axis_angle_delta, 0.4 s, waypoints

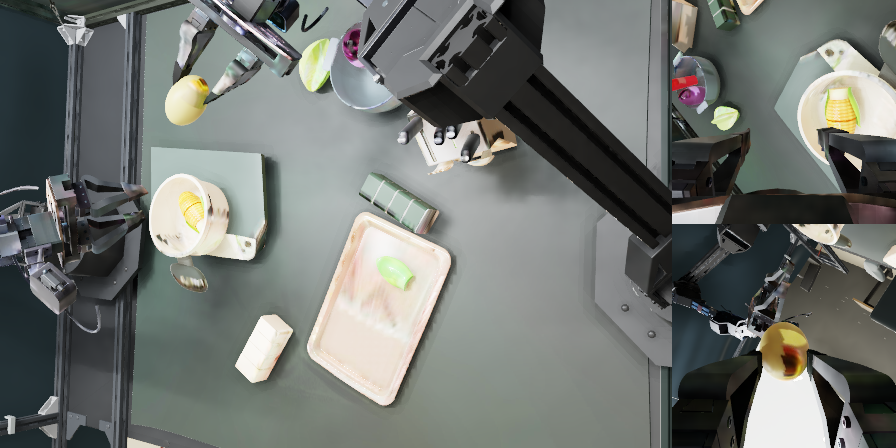R 171 33 239, -72 70 -2, -60 -63 -49, 33. L 46 186 186, 27 -45 -85, -52 67 -52, 54. Camera 0 -500 746, 4 55 -84, 4 -84 -55

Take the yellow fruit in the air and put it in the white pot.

right position: -0.1 0.1 1.2; rotation: 0.97 0.01 -0.24 1.5; gripper: 2.8
left position: 1.1 -2.6 2.7; rotation: -0.33 -0.94 -0.06 19.1; gripper: 5.5
